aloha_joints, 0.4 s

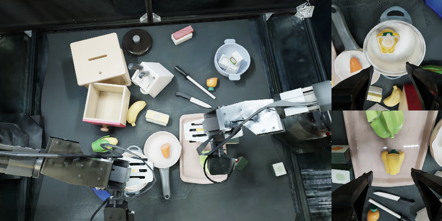R joints 2 3 31 1 53 -85, -18 -144 68, -1 2 -100, 3 100 2, 59. L joints -15 11 15 0 59 78, -100 79 95, -1 -9 -100, 7 99 -9, 52. Camera -97 -12 714, 24 -3 -97, -9 -100 1
[-0.268, 0.197, 0.265, 0.000, 1.023, 1.363, 0.86, 0.041, 0.050, 0.548, 0.016, 0.931, -1.492, 0.99]

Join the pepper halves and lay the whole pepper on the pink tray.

[-0.278, 0.210, 0.256, -0.019, 1.094, 1.365, 0.84, 0.041, 0.050, 0.548, 0.016, 0.931, -1.492, 1.00]
